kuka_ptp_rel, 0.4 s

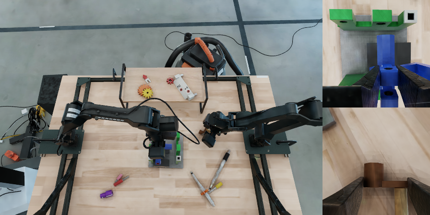R joints -9 71 20 -10 5 22, 53 -214 22, 16 48 -86, 86 -50 -13, 48. L joints -3 118 106 -63 6 -3, -45 7 154, -13 -24 -96, -99 4 12, 18. Camera -295 -10 1042, 43 2 -90, 0 -100 -2

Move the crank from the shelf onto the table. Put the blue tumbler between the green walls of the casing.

R: GRIP(35.8)
L: PTP_REL {A1 0.01, A2 0.18, A3 -1.14, A4 1.34, A5 0.00, A6 0.01}
L: GRIP(5.2)
